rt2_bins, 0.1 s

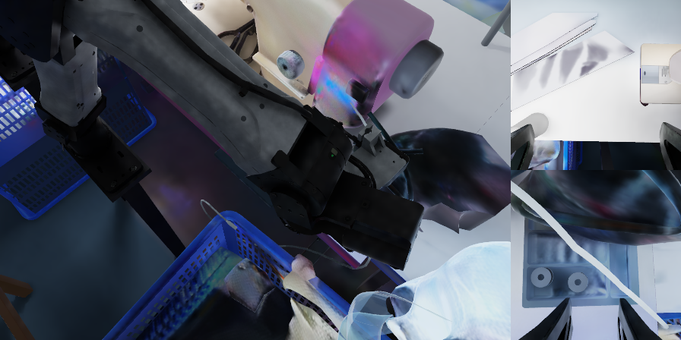R 200 -544 45, 52 -6 -85, -2 -100 6, 36. L 274 211 297, 45 1 -89, 4 -100 0, 98. Camera -27 -598 559, 30 33 -89, 71 -70 -2

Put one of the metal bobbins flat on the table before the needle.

0 128 128 128 127 128 128 166 128 128 128 128 128 128 0
